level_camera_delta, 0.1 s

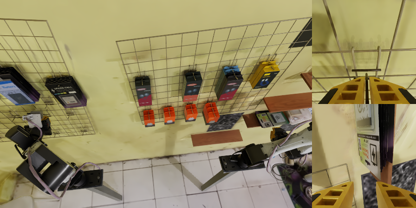R 686 1047 443, -5 39 92, 0 92 -39, 24. L -579 807 421, -14 33 93, 99 14 10, 4. Camera 1144, -2 85 52, 100 2 0

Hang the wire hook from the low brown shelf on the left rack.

R501504503503501500501 L499499501501500501527
